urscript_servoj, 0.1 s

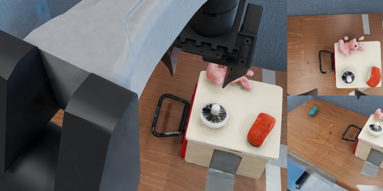R joints -17 101 102 -73 -4 -12, 334 -98 204, 31 -2 -95, -7 -100 0, 74. Camera -11 -97 610, 58 14 -81, 23 -97 0
servoj([-0.2926, 1.7681, 1.7772, -1.2748, -0.0699, -0.2077])
rq_move(0)

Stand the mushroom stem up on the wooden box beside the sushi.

servoj([-0.2838, 1.7709, 1.8150, -1.2781, -0.0681, -0.1906])
